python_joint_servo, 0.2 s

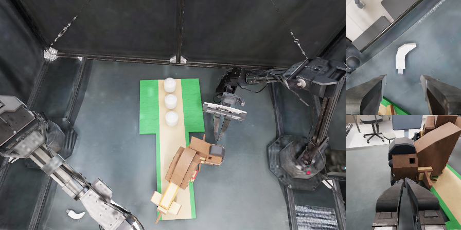R joints -41 23 27 56 97 -146, 38 -160 105, -95 18 -25, 19 98 -1, 0. L joints -35 23 2 2 66 92, -253 111 58, 2 1 -100, 63 78 2, 47. Camera -260 -17 867, 44 2 -90, 8 -100 1
right.servo_j([-0.719, 0.396, 0.466, 0.979, 1.696, -2.552])
right.gripper.move(0.000)
left.servo_j([-0.611, 0.402, 0.041, 0.026, 1.151, 1.605])
left.gripper.move(0.047)

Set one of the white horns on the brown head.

left.servo_j([-0.604, 0.393, 0.048, 0.030, 1.132, 1.610])
left.gripper.move(0.046)
